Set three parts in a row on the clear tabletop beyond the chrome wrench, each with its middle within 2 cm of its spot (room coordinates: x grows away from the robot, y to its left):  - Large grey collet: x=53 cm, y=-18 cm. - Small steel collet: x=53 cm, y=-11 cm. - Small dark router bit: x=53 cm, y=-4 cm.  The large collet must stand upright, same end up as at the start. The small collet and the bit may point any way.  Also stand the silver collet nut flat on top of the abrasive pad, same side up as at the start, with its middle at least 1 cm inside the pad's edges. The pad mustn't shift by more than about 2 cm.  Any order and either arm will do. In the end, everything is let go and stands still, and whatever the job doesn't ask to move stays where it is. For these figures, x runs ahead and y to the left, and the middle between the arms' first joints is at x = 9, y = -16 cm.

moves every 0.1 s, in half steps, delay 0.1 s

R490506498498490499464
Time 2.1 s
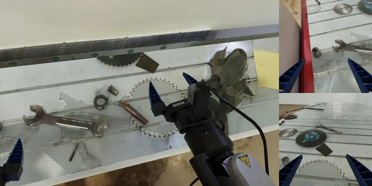C566 R543629315468529590594499534102e585578194 L440633269496560580600502503102e431563154

R482514496498478499464
R473522492496468498478
R475526493495464496495
R470524493495460496500
R466524493497460497500
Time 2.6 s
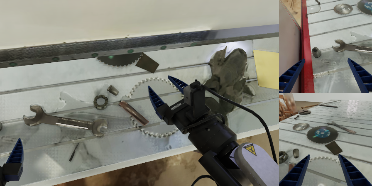C566 R536634313447532579583500556067e594577202 L440633269496560580600502503102e431563154

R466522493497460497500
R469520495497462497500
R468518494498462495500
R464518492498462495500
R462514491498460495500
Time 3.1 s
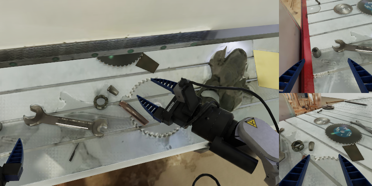C566 R527639310424536554558499582066e602578218 L440633269496560580600502503102e431563154

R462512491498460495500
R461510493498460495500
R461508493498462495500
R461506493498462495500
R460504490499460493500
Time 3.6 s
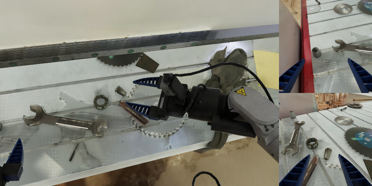C566 R518642307412540526529500596066e603578236 L440633269496560580600502503102e431563154

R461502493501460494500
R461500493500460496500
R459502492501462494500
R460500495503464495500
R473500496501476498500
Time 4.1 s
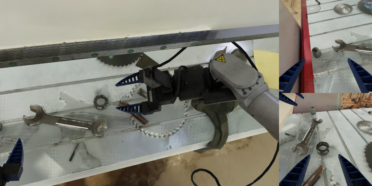C566 R508642304411545493493500600066e596578256 L440633269496560580600502503102e431563154

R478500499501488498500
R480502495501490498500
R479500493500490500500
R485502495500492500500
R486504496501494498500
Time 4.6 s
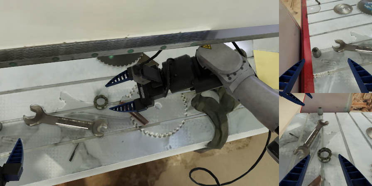C566 R502642302413546481478500598066e590577264 L440633269496560580600502503102e431563154

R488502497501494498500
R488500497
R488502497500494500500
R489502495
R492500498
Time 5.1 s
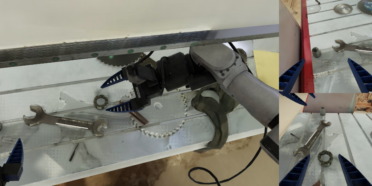C566 R499643302415546476473500596066e587577267 L440633269496560580600502503102e431563154

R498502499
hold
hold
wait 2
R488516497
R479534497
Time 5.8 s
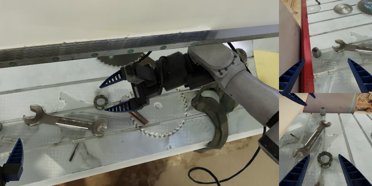C566 R499643302415546476473500596066e586577267 L440633269496560580600502503102e431563154

R478538494
R484534497
R492524498
R496514500
R498506499498500499460
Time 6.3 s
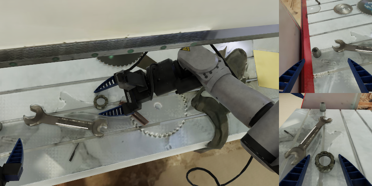C566 R495651301415547476473500596066e578580268 L440633269496560580600502503102e431563154

R498500499498500499460
R500500500500500500460
R500500500500500500460
R500500500500500500460
R500500500500500500460
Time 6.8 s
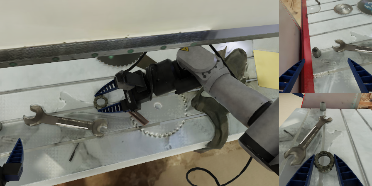C566 R494651300415547475472500596044e578579268 L440633269496560580600502503102e431563154

R499488502
R499478502
R502466501
R503462499
R502476501
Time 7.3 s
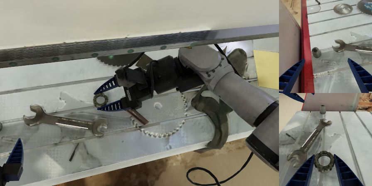C566 R494647301415547475472501596044e580579268 L440633269496560580600502503102e431563154

R500492500
hold
hold
R515498516500510500490
R528498530500520500490
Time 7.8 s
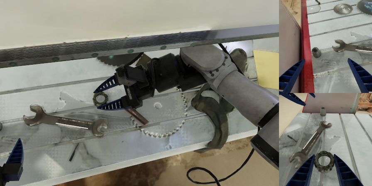C566 R495644301415547476473500596044e583578267 L440633269496560580600502503102e431563154

R543498544500530500490
R547496550500536500490
R552498555500538500490
R551496552500536500490
R551496552500536500490
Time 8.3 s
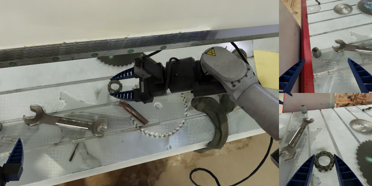C566 R505644313412547501501500600044e592578259 L440633269496560580600502503102e431563154

R550496554502536501490
R552498555499538502490
R553498553499538502490
R553498553500536500490
R551498552500536500490
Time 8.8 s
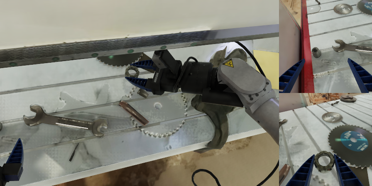C566 R518644327417547530535501594044e598578251 L440633269496560580600502503102e431563154

R530496531502520501490
R527500523502514501490
R530502531500518500490
R531506534500518500490
R519502520500510500490
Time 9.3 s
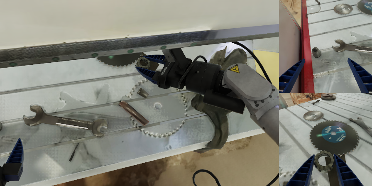C566 R526645335424547545551501586044e600578248 L440633269496560580600502503102e431563154

R515508516
R511512514
R511512514
R508508512
R506508511502504501490
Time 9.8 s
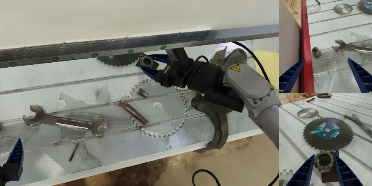C566 R530648338426548548554500584044e598580249 L440633269496560580600502503102e431563154

R504504511
R505504509
R507504510
R505504509
R503502508
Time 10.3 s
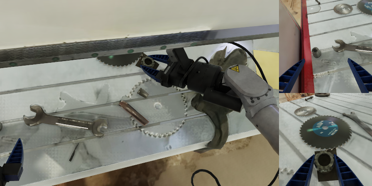C566 R531650340427547549555500583044e596581249 L440633269496560580600502503102e431563154

R502500505
R503500503
hold
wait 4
R502500501500500500517
R502498501500500500517
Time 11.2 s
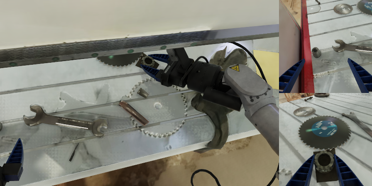C566 R531651340427547549556500583045e595581250 L440633269496560580600502503102e431563154

R500498500500500500515
hold
R503486497
R508474493
R519464482
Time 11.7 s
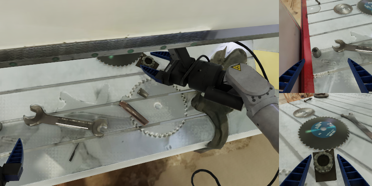C566 R532649341427547549556500583060e596580250 L440633269496560580600502503102e431563154

R527460475
R519476482
R507492494
hold
hold
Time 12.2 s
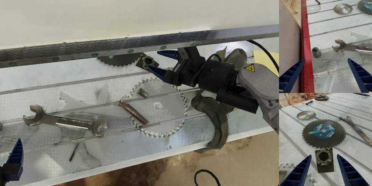C566 R536643338427547549556500583060e603577246 L440633269496560580600502503102e431563154

hold
R497490483498502499484
R495480469497504497484
R488476446498504495491
R484474435496504494500
R482484425495504496500
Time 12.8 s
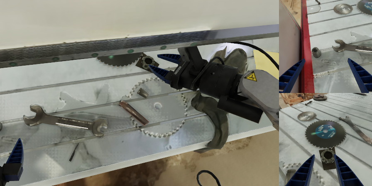C566 R535638332431549552560500580045e610571242 L440633269496560580600502503102e431563154

R484494431496502494500
R487502448
R486504454497500497500
R489512453496506498500
R489512457497506501500
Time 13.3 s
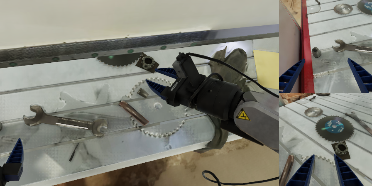C566 R533638319435554553562499578045e616565237 L440633269496560580600502503102e431563154

R493506477
R496508485497502501500
R496510485
R493512481498502499500
R494510484e487514476
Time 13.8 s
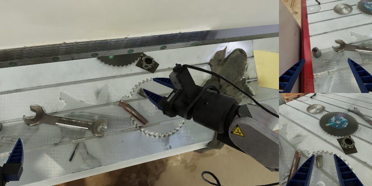C566 R532641313436555554564500577045e613569228 L440633269496560580600502503102e431563154

R495506487
R498506490
R496506489
R494508489498502499500
R495508487
